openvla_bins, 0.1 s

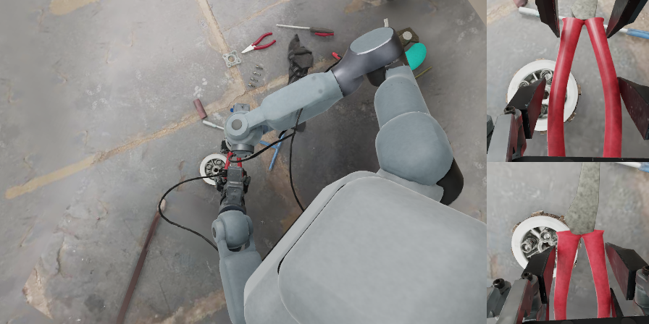R -29 -29 1229, -9 18 98, 99 7 8, 47. L -35 23 1221, -3 -50 86, 100 7 7, 64. Camera 1332, 0 -17 -98

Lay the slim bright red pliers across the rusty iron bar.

128 128 128 128 128 128 7 128 128 128 128 128 128 58
